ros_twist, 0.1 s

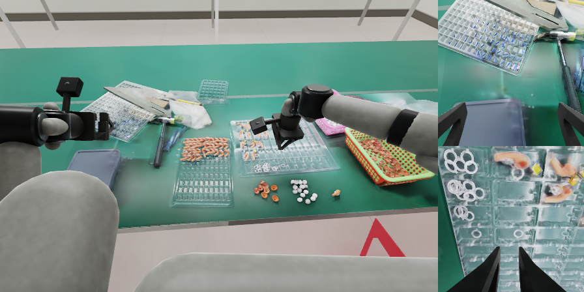R 546 -138 54, 2 1 -100, 99 13 2, 18. L 500 397 162, 75 1 -66, 0 -100 -1, 89. Base. Camera 67 57 556, 68 0 -73, 2 -100 1

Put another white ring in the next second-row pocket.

right_twist: {linear: {x: -0.110, y: -0.025, z: -0.005}, angular: {x: -0.03, y: 0.03, z: 0.02}}
right_gripper: {position: 0.019}
left_twist: {linear: {x: 0.000, y: 0.000, z: 0.000}, angular: {x: 0.00, y: 0.00, z: 0.00}}
left_gripper: {position: 0.089}
cmd_vel: {linear: {x: 0.000, y: 0.000}, angular: {z: 0.00}}
